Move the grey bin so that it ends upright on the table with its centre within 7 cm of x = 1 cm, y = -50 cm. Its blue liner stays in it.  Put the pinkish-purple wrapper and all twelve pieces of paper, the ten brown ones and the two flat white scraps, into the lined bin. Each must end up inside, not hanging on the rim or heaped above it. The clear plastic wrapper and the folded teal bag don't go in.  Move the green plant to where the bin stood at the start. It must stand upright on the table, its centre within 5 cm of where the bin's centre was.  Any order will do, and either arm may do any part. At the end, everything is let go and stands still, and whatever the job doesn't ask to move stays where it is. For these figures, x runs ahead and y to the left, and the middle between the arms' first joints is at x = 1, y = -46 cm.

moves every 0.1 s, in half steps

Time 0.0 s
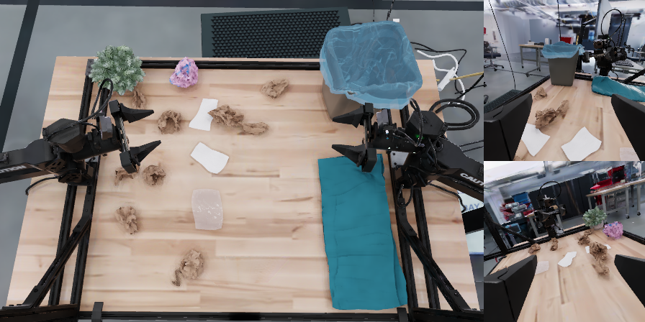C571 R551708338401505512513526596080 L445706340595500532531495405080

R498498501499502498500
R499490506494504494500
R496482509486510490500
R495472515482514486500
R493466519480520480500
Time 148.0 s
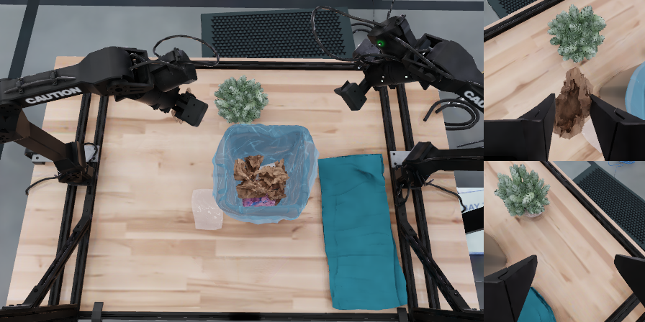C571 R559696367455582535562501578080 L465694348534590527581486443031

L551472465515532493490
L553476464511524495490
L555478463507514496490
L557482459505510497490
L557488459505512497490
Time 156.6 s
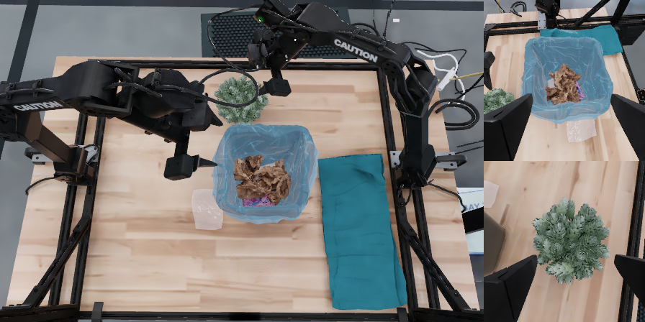C571 R504713376451587489477499597080 L485668313567574494492500400079

R489522497
R486526497
R486526497500502500500
R490516499
R489518497
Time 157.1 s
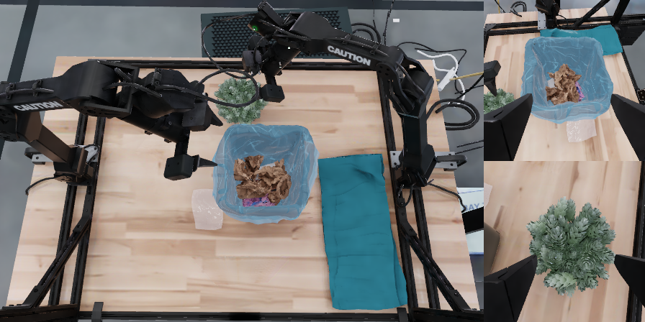C571 R501718375451586490479499598080 L485668313567574494492500400079

R488522496500502500500
R486528497
R487522499
R486522497
R486524497
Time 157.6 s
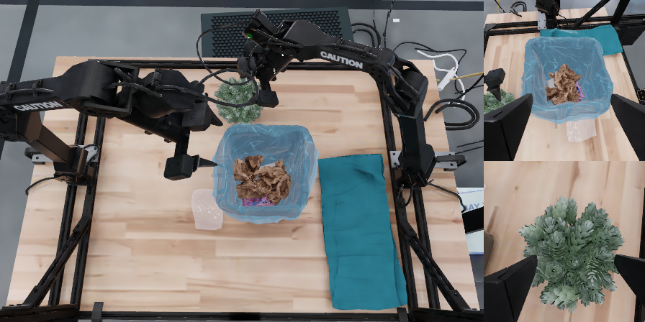C571 R497724374451586490479499598080 L485668313567574494492500400079

R486526497
R486526497
R485526498
R485524498
R485524498
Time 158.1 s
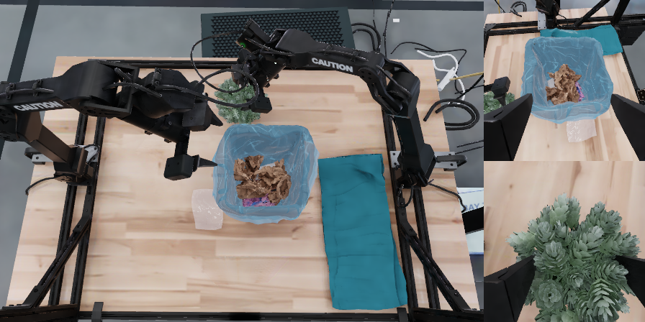C571 R494730374451586490479499598080 L485668313567574494492500400079

R485524498
R486524500
R486526500
R485528498
R488526496
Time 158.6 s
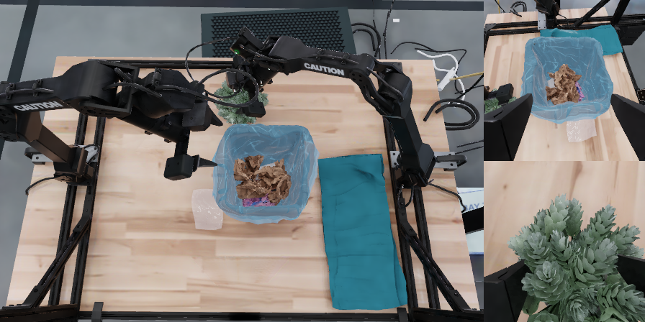C571 R490735373450586490479499598080 L485668313567574494492500400079

R493516497500502500460
R500510500499502498460
R503508501499502498460
R503508498501500497460
R504512500500500496460
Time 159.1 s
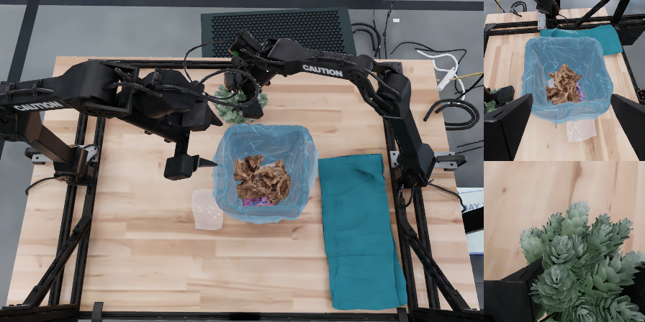C571 R489735372449585491480499598054 L485668313567574494492500400079

R504510500500500496460
R504498500
R504486500
R503474501
R503478501
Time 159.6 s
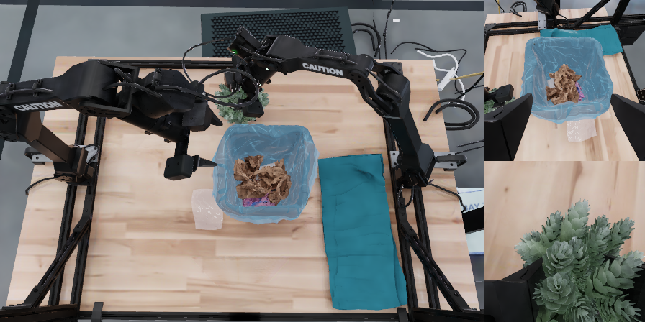C571 R489734372451587490480500598054 L485668313567574494492500400079

R502478499
R498466501
R498460501
R498458501
R498464501
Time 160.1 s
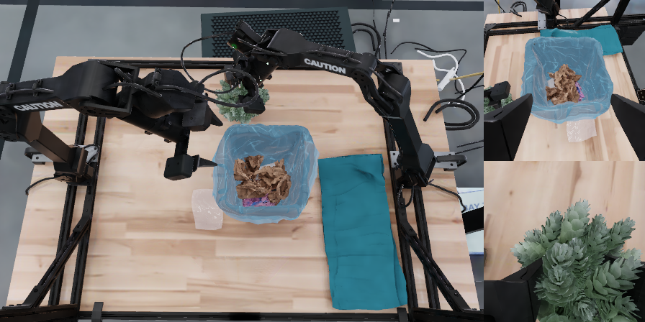C571 R490728372453588490481500598054 L485668313567574494492500400079

R497474502
R497484502
R498490501
R498492501
R498494501
R498492501
R498492501
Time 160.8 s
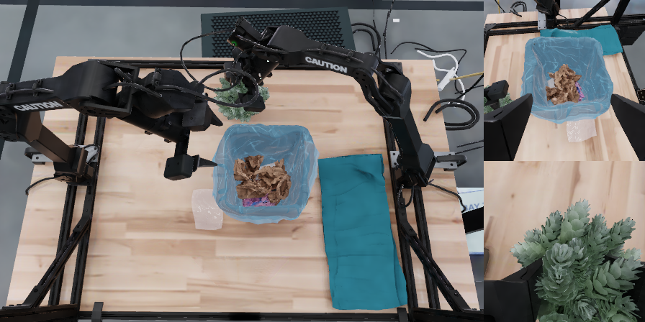C571 R490726373452587491481500598054 L485668313567574494492500400079

R499494498
hold
hold
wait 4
R506500506500502500490
R520496516500510500490
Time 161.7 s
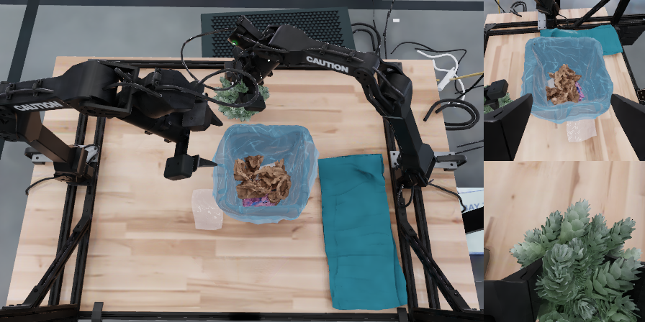C571 R491725373452587491481500598054 L485668313567574494492500400079

R539492532500520500490
R562488546499530498490
R584486554498538497490
R602488556498546497490
R618490556499552498490
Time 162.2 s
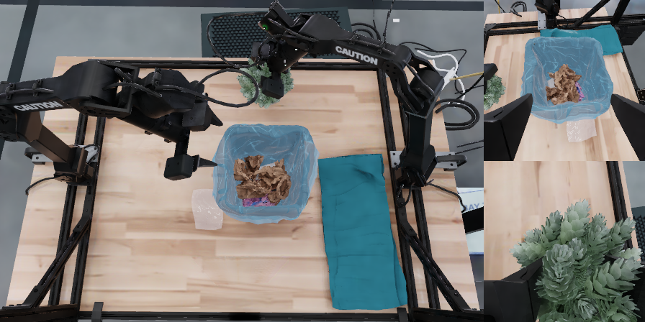C571 R507722383452588503507500600054 L485668313567574494492500400079

R629494551499556498490
R638500543499558498490
R642508531499560498490
R643514521500560500490
R637518511500558500490
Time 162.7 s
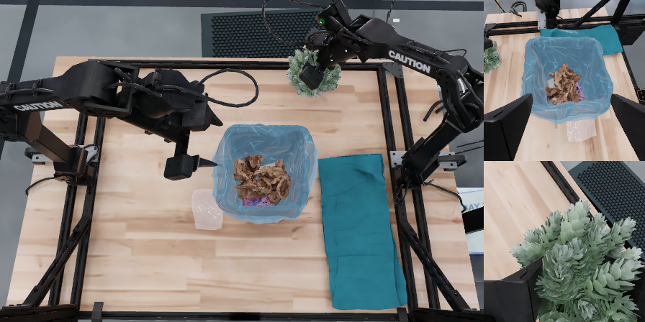C571 R545722393462588528559500581054 L485668313567574494492500400079

R629522502501554502490
R616526493501548502490
R600526489501544502490
R580524488501536502490
R557518490501526502490
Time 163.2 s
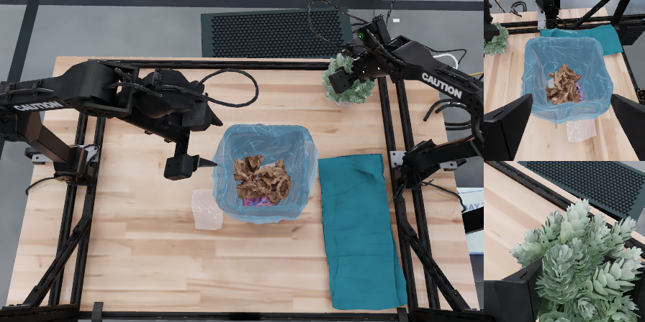C571 R569727391474587541585500553053 L485668313567574494492500400079

R535512495501516502490
R513506499500506500490
hold
hold
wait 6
R500512500
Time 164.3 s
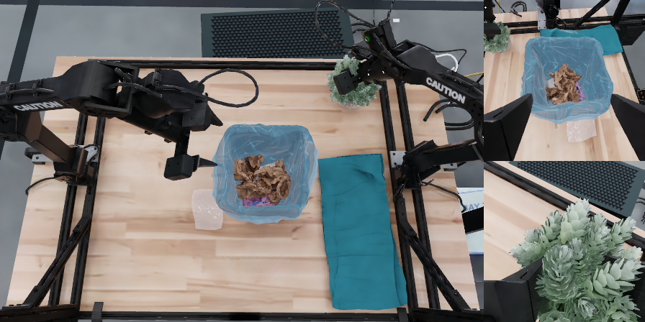C571 R572728391476587543587500549053 L485668313567574494492500400079

R500524500
R501532497
R499520498
R500520500
R500526500
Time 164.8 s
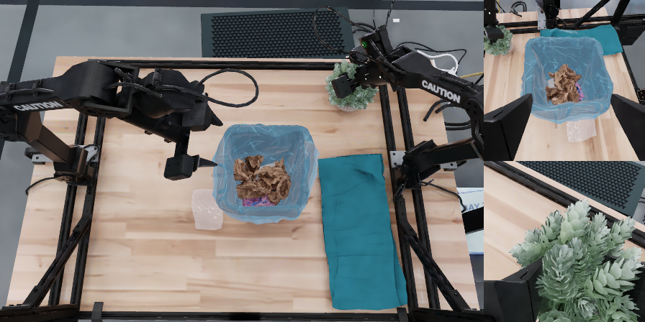C571 R572733391475587543587500550053 L485668313567574494492500400079

R502526499
R501518497499500498528
R501510494497500499528
R502508496497500499524
R501506497497500499506
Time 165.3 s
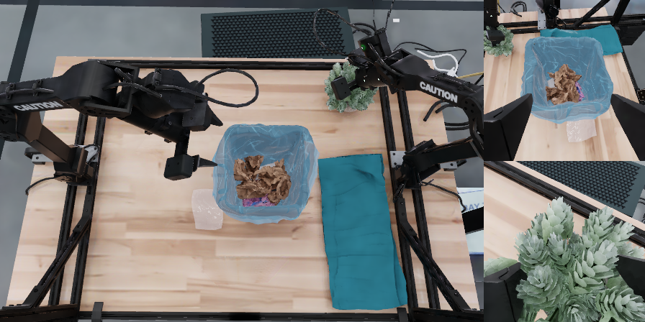C571 R573735391476586544587500549079 L485668313567574494492500400079

R500506496
R500504496
R501504497
R505494492
R507482489
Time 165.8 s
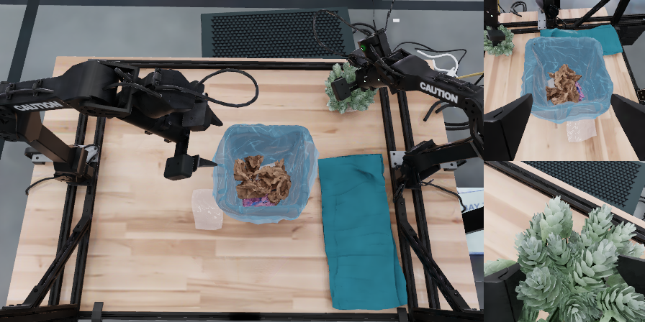C571 R573735390476587543587500549079 L485668313567574494492500400079

R508474486
R506472487
R505474490
R505472490
R507472489
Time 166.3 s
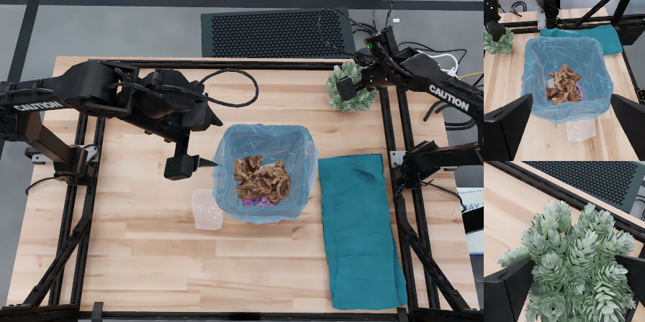C571 R575729387476587543587500549079 L485668313567574494492500400079

R509472487
R509472487
R507470489
R505470490
R507472489
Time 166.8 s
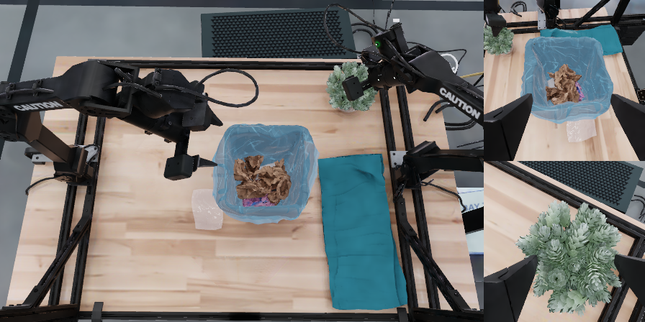C571 R577723384476587543587500549079 L485668313567574494492500400079

R506478491
R506476491
R505474490
R506470487
R507470489
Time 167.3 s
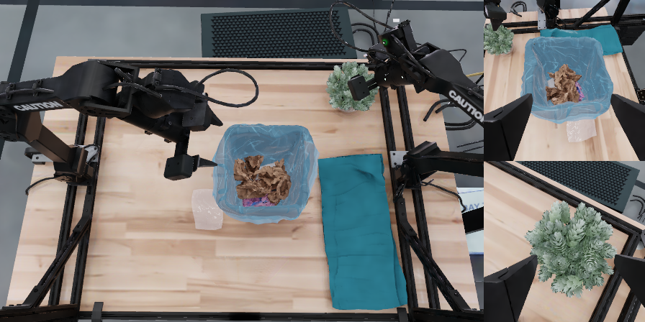C571 R578717381476587542587500549079 L485668313567574494492500400079

R507470489
R507472489
R509472487
R506476491
R502486496
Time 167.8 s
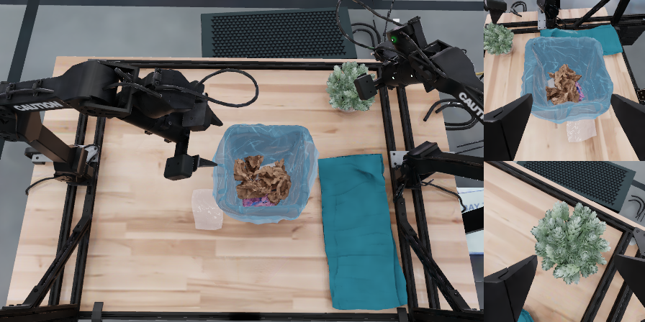C571 R580711378476587543587500549079 L485668313567574494492500400079

R500494500
hold
hold
hold
hold
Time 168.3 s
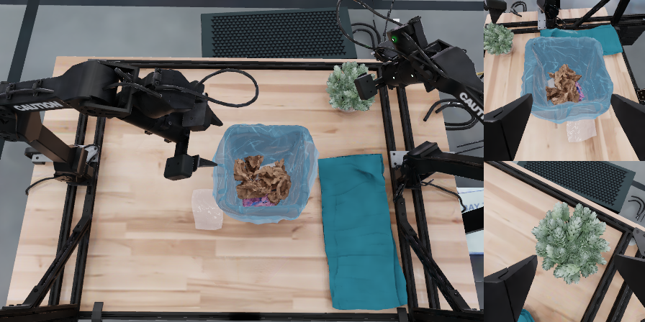C571 R580711378476587543587500549079 L485668313567574494492500400079

hold
hold
hold
hold
hold
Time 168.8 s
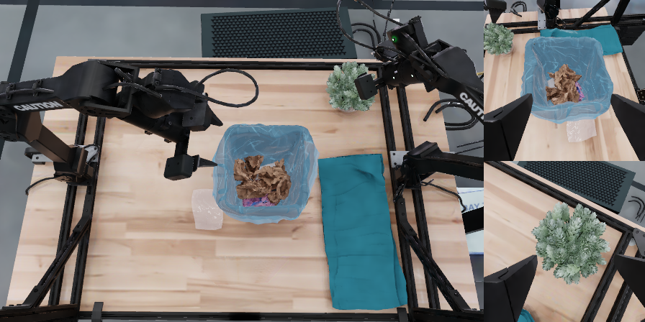C571 R580710378476587543587500549079 L485668313567574494492500400079

hold
hold
hold
hold
hold
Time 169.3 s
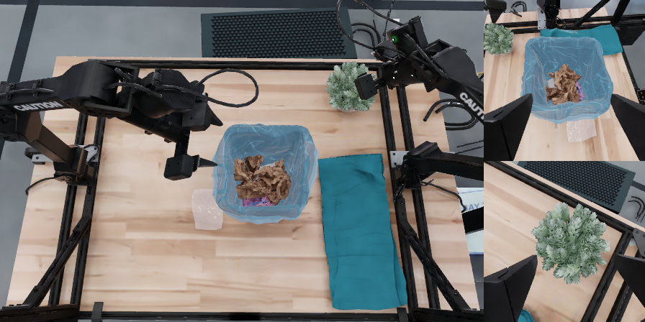C571 R580710378476587543587500549079 L485668313567574494492500400079

done
